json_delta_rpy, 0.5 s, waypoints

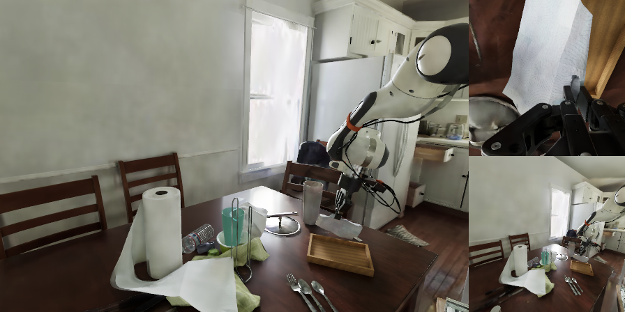R 414 -365 155, 18 13 -98, -46 89 3, 9. Camera 189 575 584, 60 -77 -22, -79 -62 1

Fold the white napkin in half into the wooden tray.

{"arm": {"position": {"x": -29.8, "y": 80.5, "z": 10.8}, "rotation": {"roll": -1.4, "pitch": -0.2, "yaw": -1.3}, "grip": 0.01}}
